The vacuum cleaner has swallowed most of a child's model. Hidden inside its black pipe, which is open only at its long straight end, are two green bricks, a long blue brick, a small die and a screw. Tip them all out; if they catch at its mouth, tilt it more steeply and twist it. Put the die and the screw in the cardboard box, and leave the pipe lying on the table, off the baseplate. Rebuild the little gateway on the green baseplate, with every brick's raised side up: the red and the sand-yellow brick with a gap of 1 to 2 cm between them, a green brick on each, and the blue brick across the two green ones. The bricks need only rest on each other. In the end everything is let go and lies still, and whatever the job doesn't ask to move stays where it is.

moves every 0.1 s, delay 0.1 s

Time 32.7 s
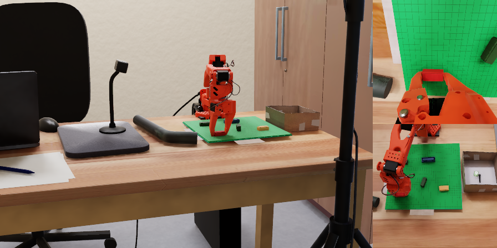C514 R523587578500600493595502530030

R500499500500501500494
R500499499499501500494
R500500500500501500494
R500500500500500500504
hold
hold
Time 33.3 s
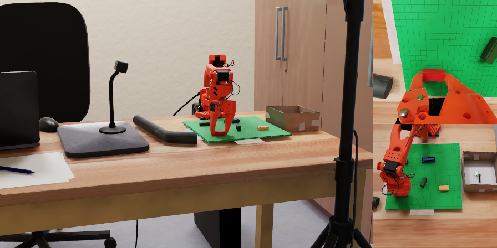C514 R523587578500600493595502530030

hold
R504489499498499500500
R509478500496499500500
R524481508497499499500
R538487514498498499500
R542494522501496499500
R541495523500497499500
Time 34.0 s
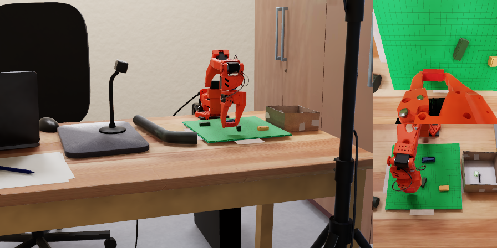C514 R535581584502600493596500529030

R539495527500497499500
R536496530500497499500
R530500529
R525503528500498499500
R513510518501498500500
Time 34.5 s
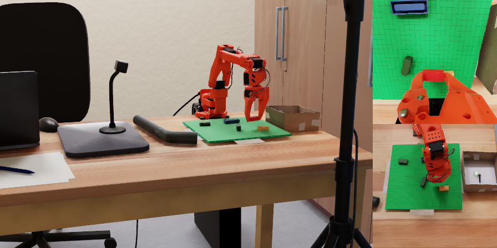C514 R551581599503600495595498531030

R505515506501498500500
R501510503
R501503502
R502501501
R502500501
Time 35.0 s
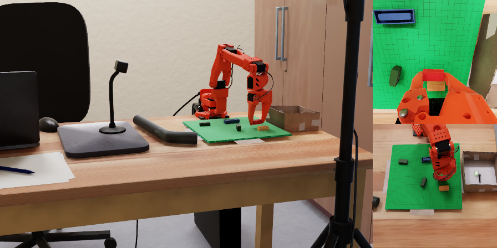C514 R552584600504600495595498532030

R502500501
R502500501
R502501501
hold
hold
hold
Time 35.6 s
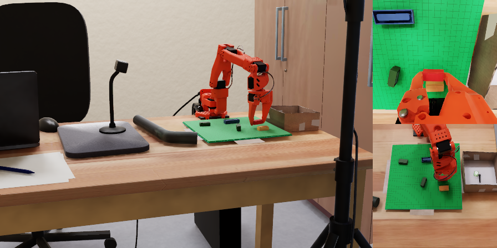C514 R553584600504600495595498532030

hold
R500503501
R500506501
R500507501
R499506501
R500503501501499501514
hold
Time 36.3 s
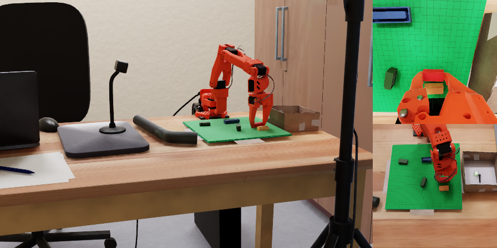C514 R553586600504600495595498533033

hold
R501499500499499500495
R502493500499499499495
R502486499
R501490499
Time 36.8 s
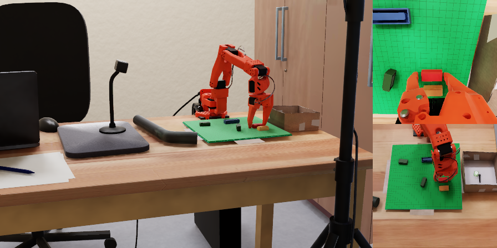C514 R553585601503600496594499533038

R501495499
R500498500
R500498500
R501497499
R501497499
hold
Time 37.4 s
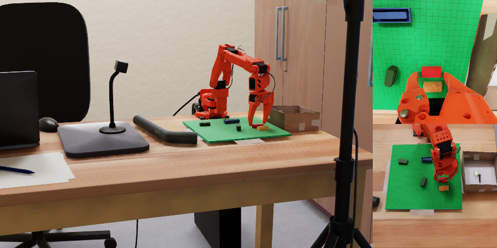C514 R554584600504600495594498533038

hold
hold
hold
R492492498
R485485496500501500500
R468489495500504501500
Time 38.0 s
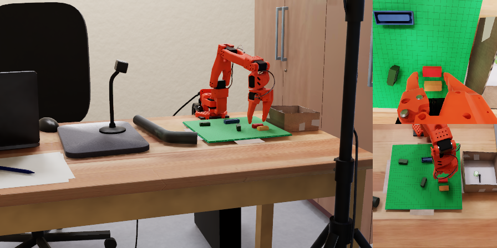C514 R552581601503600496594499534038

R452496496502507502500
R446500503503509502500
R447500507501509501500
R450500514502509501500
R453501520503509500500
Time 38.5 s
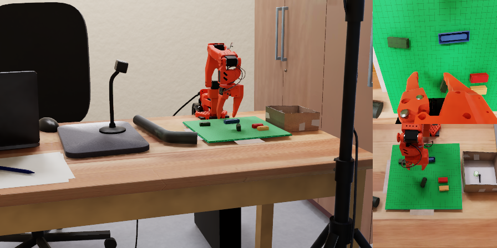C514 R525579602500600498598500522038

R467504517502506500500
R480506511500505500500
R490504506
R496502501
R498501499
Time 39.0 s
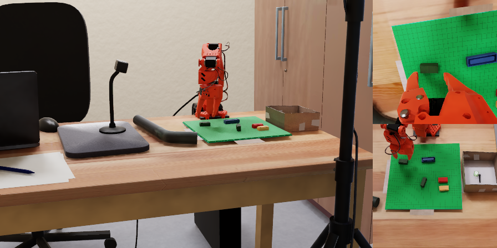C514 R516581608500600501599500516038

hold
hold
hold
hold
hold
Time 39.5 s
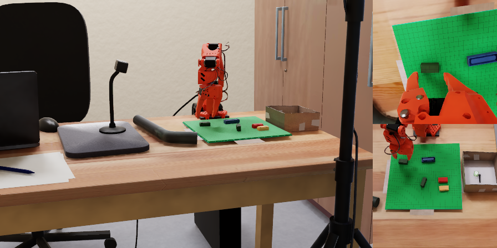C514 R515581608500600500599500515038

hold
R500504501501500500500
R500509502502500500500
R500512502
R500513502
R500511502
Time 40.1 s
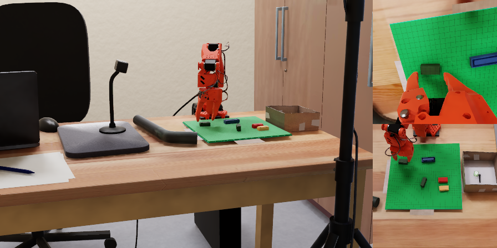C514 R515585607500600499599500515038

R500509502
R499506501
R498502500
R497500499500502500500
R496499498500503500500
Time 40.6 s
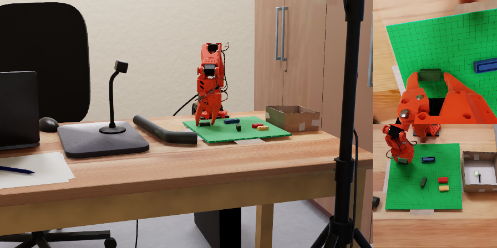C514 R514587608500600500599500514038

R498499498500502500486
R500500499500501500486
R500500499500501500491
R500500500501500500495
R500501500501500500495
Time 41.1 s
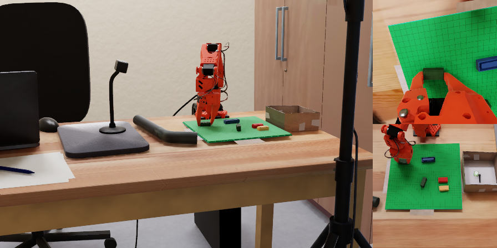C514 R514587607500600499599500513030

R500501500501501500495
R500500500500500500505
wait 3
R503490499
R507479498
R521482488500497500500
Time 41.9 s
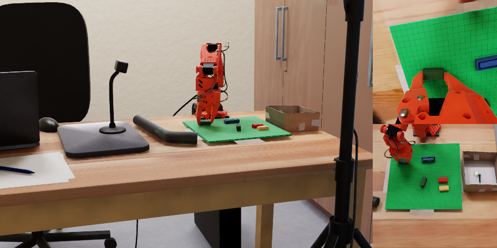C514 R516582606500600500599500512030

R535488479500493501500
R542494482501492500500
R544496486500493500500
R546496492500493500500
R547497495499493500500
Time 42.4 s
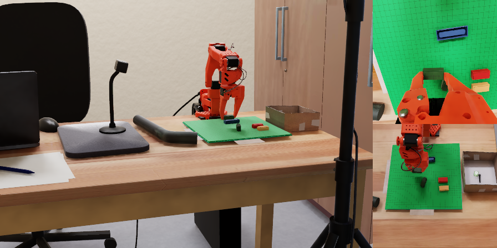C514 R536579599500600500597500522030

R544498500500494500500
R540499504500495500500
R526504504499496500500
R514508502
R506505501
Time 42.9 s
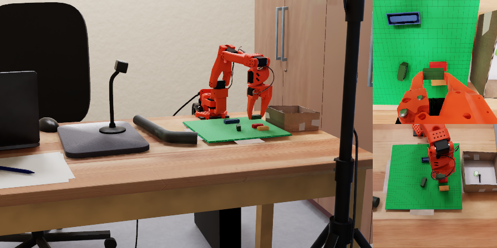C514 R551580600499600501596500529030

R503501501
R503499500
R503499500
R503499500
R503499500
R502499500
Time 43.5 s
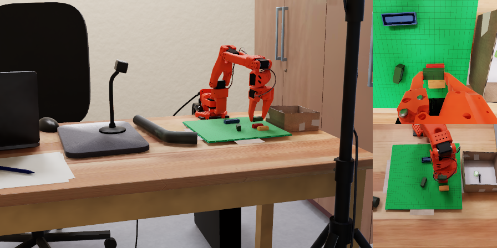C514 R552581600499600502596500529030

hold
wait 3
R500504500
R500507501500498500500
R499507501
R499507501
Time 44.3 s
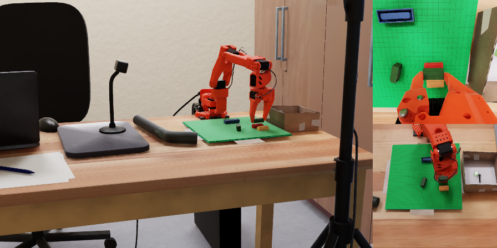C514 R553582599501600499596500530030

R499504501501500501514
R499502502
hold
R501501501501499501496
R501494501500498500495
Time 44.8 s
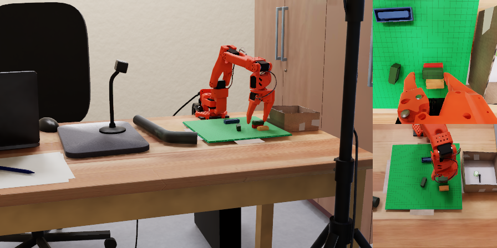C514 R553583600500600499595500530040

R500488500
R499491501
R500496500
hold
hold
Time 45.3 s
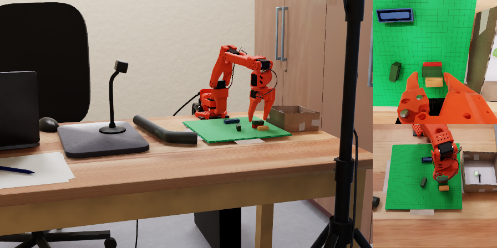C514 R554581600500600500595500530038

hold
hold
hold
hold
hold
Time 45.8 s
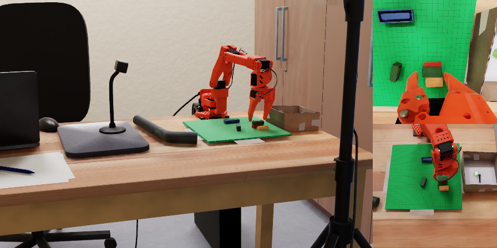C514 R553581600500600500595500530038

hold
R496493498500494500500
R492485496500489500500
R487490493499476499500
R481498491500463499500
R478502492500460500500
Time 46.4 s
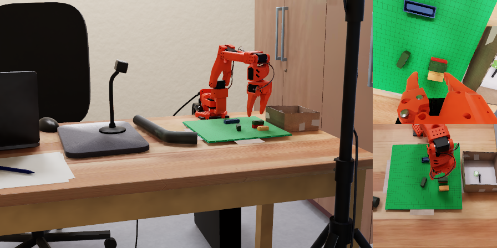C514 R549577598500600500575500566038

R478503494500461500500
R479504495500461500500
R479504495500461500500
R483506496500471500500
R487508498500480500500
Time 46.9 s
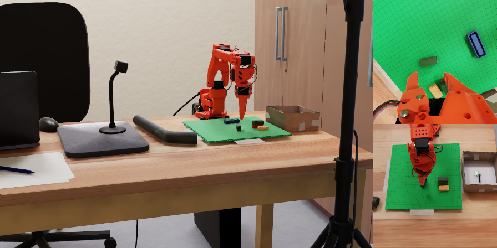C514 R539578595500600500511500599038

R492506500501490500500
R496502499
R498501499
R499501500
R499502500
R498502500
R498501499
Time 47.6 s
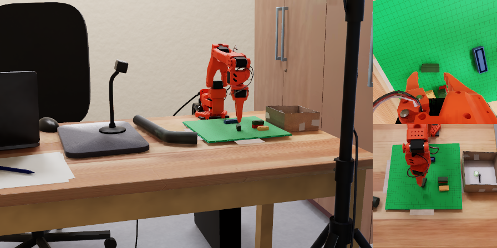C514 R537579595500600501502499600038

hold
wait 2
R500506501
R500511502501500500500
R500513502
R500515501
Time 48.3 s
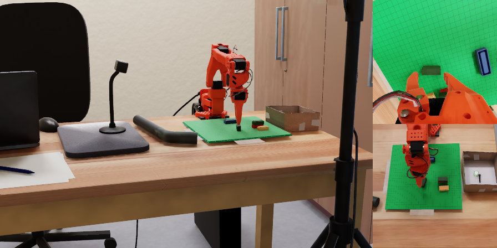C514 R537582594501600498502502600038

R500514503
R500512503
R500506500
R500501499
R500500498
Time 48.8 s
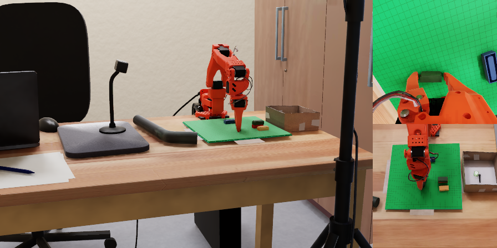C514 R537587594500600499502501600038

R500500497501501500500
R500500499502501500486
R500500501501501500486
R499501501501500500491
R500500500501500500495
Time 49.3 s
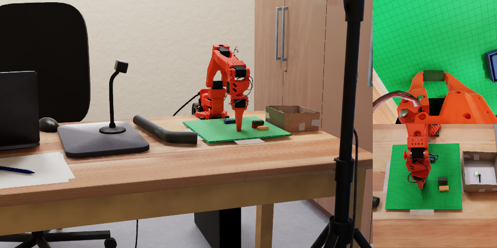C514 R537586593500600499503501600030

R500500501501501500495
R499501501501500500495
R500501501501499500505
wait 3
R500491501497495499500
R500481500494491498500
R501483497484476497500
R501490494474463498500
R501495496471462501500
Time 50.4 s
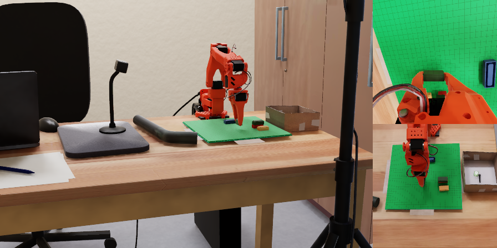C514 R537582593506598481468519593030

R501497497471463505500
R500499498471464509500
R500498498470466513500
R500498498469468516500
R500498497468470519500
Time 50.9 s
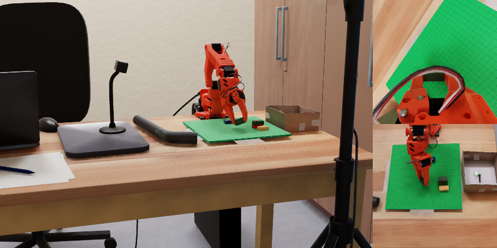C514 R538581591517577439415543530030

R500501499469473522500
R499503500470476524500
R499508501474481523500
R499512502477485522500
R500511500487492512500
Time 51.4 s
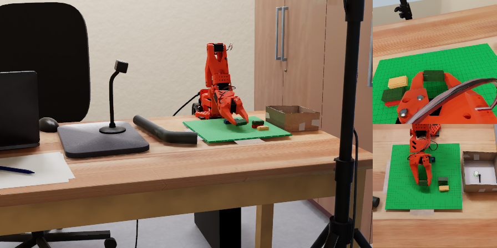C514 R538582590524541412403502475030

R500510500498499502500
R500502497497500500514
R500499498
R499498499
R499497498498501500496
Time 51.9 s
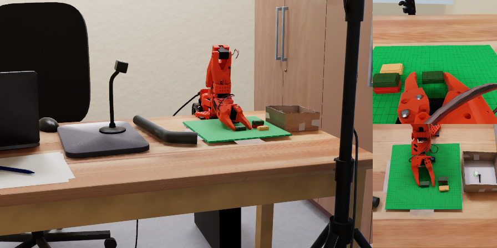C514 R538586590523542412403500474042

R499493499499501500495
R499489500
R499492500
R500497501
R500499501
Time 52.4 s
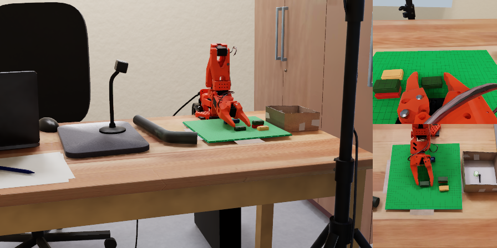C514 R538584590523541412403500475038

hold
hold
hold
hold
hold
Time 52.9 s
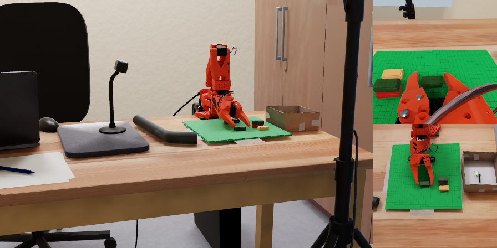C514 R538583590523541412403500475038

hold
R499493499505500501500
R499485499510500503500
R500484498517500505500
R499489497528500508500
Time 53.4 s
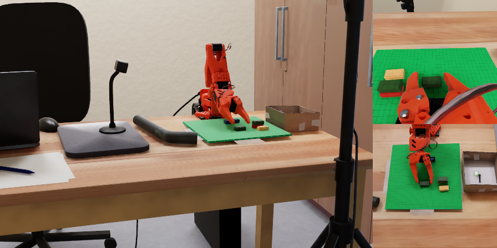C514 R537581591519565427403500475038

R499491497537500510500
R498496499540500510500
R498500501539500510500
R499500500538499509500
R499502498528499507500
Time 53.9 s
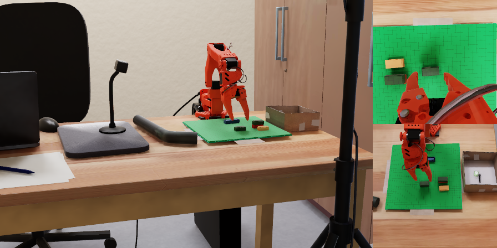C514 R536579592503599487403500474038

R499505498519500505500
R499503499510500502500
R500502498
hold
hold
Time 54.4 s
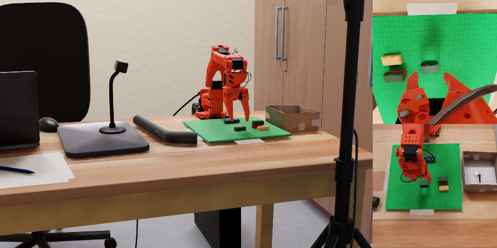C514 R536580592500600499403500474038

hold
hold
hold
hold
hold
